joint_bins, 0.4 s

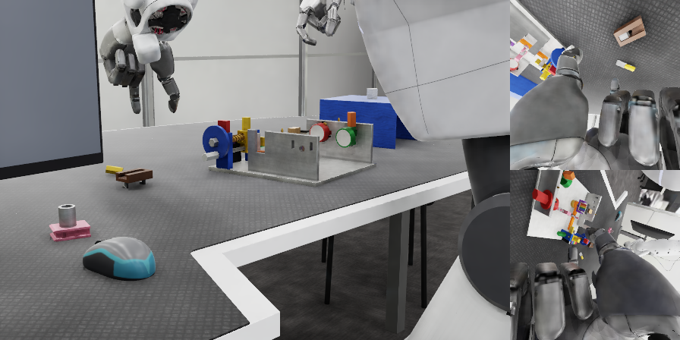R joints 134 -43 -58 77 -44 37 20, 460 -213 266, -51 41 -76, -86 -15 49, 29, tips -52 -77 196, -49 -114 196, -28 -79 94, -8 -80 88, 11 -86 81. L joints 137 -18 -92 100 -27 -28 -2, 487 246 141, -4 -14 -99, 97 23 -8, 68, tips -58 61 193, -58 142 194, -26 85 90, -5 87 85, 13 92 75. Camera -397 926 251, 67 -72 -20, -73 -68 0

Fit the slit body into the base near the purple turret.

128 128 128 128 128 128 128 81 128 128 128 128 128 128 128 128 128 128 128 128 128 128 128 115 133 122 115 115 120 131 187 128 128 128 128 128 128 128 128 128 128 128 128 128 128 128
